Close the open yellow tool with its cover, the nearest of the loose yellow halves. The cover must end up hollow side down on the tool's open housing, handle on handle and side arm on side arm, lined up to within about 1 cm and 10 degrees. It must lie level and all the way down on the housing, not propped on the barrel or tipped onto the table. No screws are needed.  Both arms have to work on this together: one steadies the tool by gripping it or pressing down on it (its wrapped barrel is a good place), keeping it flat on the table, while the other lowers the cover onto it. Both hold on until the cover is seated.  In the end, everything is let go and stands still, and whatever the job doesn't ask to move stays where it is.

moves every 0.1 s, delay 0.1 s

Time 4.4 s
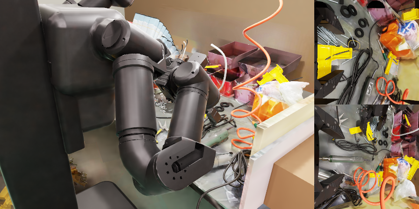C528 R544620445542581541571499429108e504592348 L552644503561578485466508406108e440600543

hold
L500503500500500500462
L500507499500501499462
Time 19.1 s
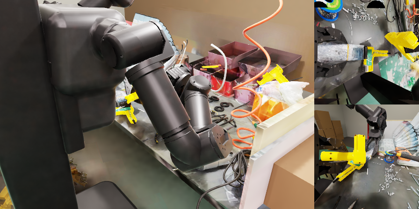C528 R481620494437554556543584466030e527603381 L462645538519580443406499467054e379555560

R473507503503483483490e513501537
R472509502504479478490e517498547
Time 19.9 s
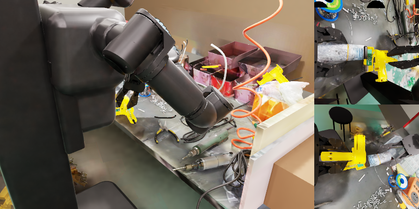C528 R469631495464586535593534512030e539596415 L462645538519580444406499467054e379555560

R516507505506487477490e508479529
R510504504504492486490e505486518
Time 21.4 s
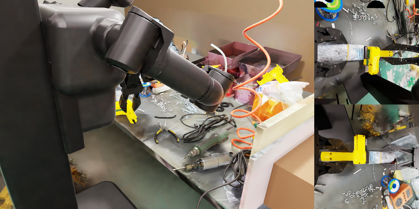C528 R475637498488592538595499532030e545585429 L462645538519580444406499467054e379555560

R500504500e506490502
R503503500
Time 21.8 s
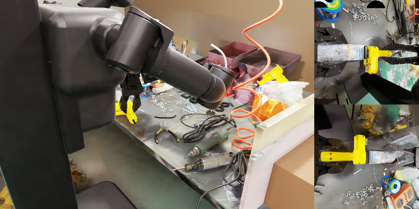C528 R475639498488592537595500532030e546583429 L462645538519580444406499467054e379555560

R499503501
R499503501e503495501
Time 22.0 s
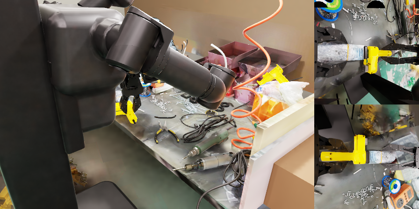C528 R475639498488592537595499532030e546583429 L462645538519580444406499467054e379555560

R499503500e504494501
R501502501
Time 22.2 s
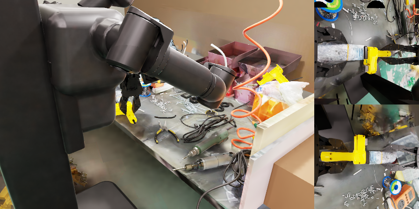C528 R474640498487592537595500532030e546582429 L462645538519580444406499467054e379555560

R500502500
R500502500
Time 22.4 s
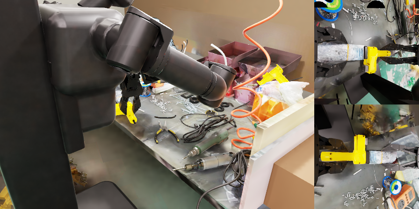C528 R474640498488592537595499532030e547582430 L462645538519580444406499467054e379555560

R500503500
R500503500
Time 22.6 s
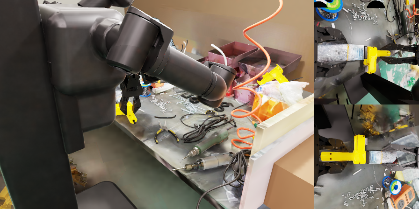C528 R474641498488592538595499533030e547582430 L462645538519580444406499467054e379555560

R500503499
R500502499
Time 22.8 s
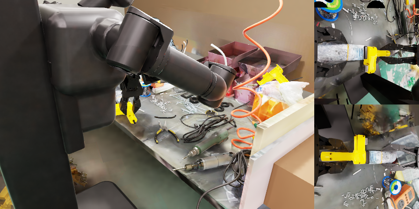C528 R474641498488592538595499533030e547582430 L462645538519580444406499467054e379555560

R500502499
R500502499
R500502499
R500502499
R500502499
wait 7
R500502499500499500516 L501500500500500499517
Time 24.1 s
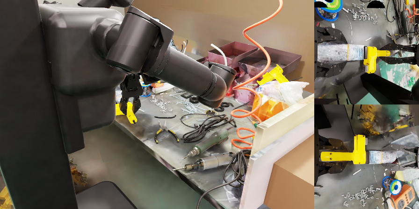C528 R474641498488592538595499533030e547582430 L462645538519580444405499467054e379555560

R500502499500499500516 L501500500500500499517
R500501499500500500514 L500499500500500500515
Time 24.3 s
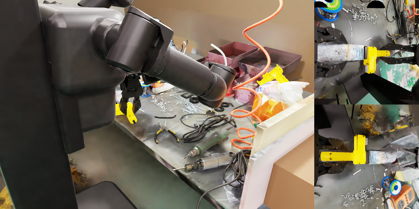C528 R474641498487592538594499533035e547582429 L462645538520580444406500467059e379555560

R500500499500500500507 L499499500500500500507
hold
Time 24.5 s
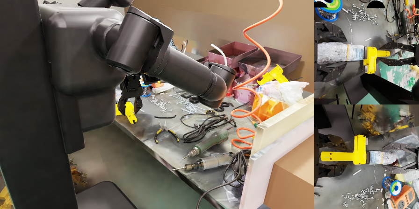C528 R474641498487592538594499533044e547582429 L462645537520580444406500467069e379555560

hold
hold
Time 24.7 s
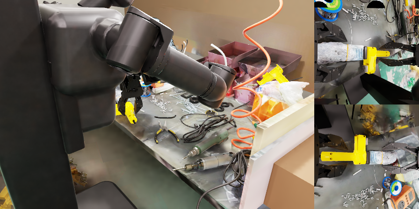C528 R474641498487592538594499533045e547582429 L462645537520580444406500467070e379555560

hold
R500494500 L499494500500500500508
R500488500 L500488500500500500508
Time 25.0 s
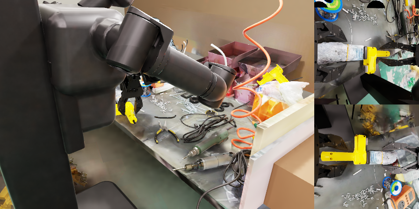C528 R474641498487592537594499533045e547582429 L462644537520580444406500467071e378556559

R500484502 L502485501500500500507
R500483503 L502485501
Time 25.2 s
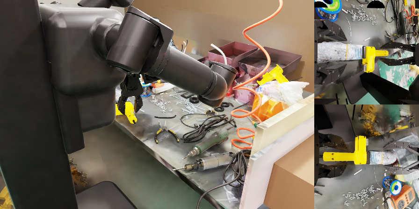C528 R475640497487592537594500533045e547581430 L461643537519580443406500467076e376557558

R500483503 L501485501
R500483503e507482508 L501485500
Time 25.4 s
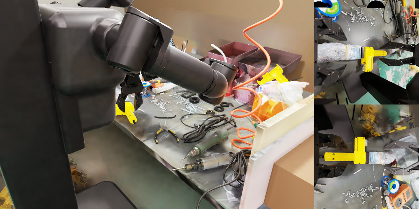C528 R475636497487592537594500533045e548579431 L462639537519580443406499467078e375558557

R500487503e507482507 L502489501
R501493502 L501495501
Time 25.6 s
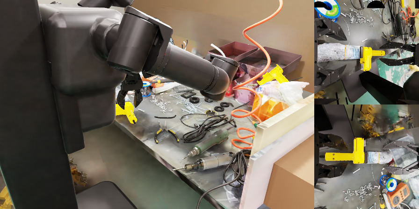C528 R474634498487592537594500533045e549577432 L462637537519580443406499467078e374559555

R499498501
hold
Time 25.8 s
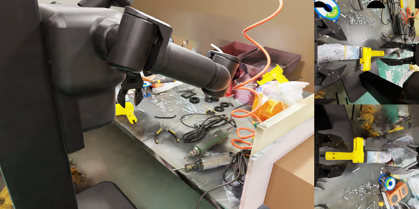C528 R475632498488592538594499533045e550574433 L462635538519580444406500467078e373560555

hold
hold
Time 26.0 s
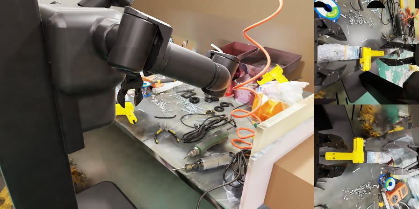C528 R475632498488592538594499533045e550574433 L462635538520580444406500467078e373560555

hold
hold
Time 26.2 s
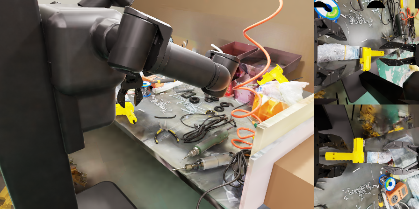C528 R475632498488592538594499533045e550574433 L462635538519580444406500467078e373560555

hold
hold
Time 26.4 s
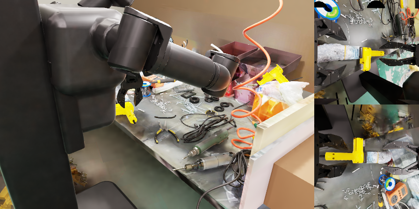C528 R475632498488592538594499533045e550574433 L462635538519580444406500467078e373560555

hold
hold
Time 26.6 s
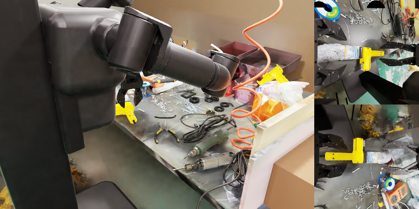C528 R474632498488592538594499533045e550574433 L462635538519580444406500467078e373560555

hold
hold
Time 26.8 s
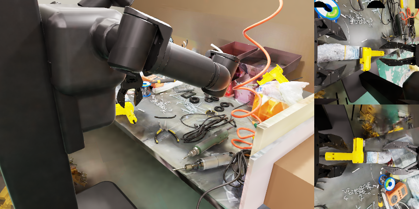C528 R474632498488592538594499533045e550574433 L462635538519580444406500467078e373560555

hold
hold
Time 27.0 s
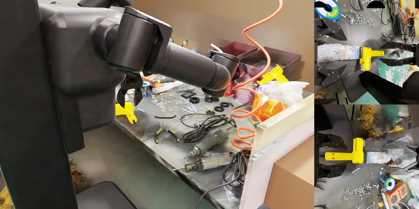C528 R474632498488592538594499533045e550574433 L462635538519580444406500467078e373560555

done
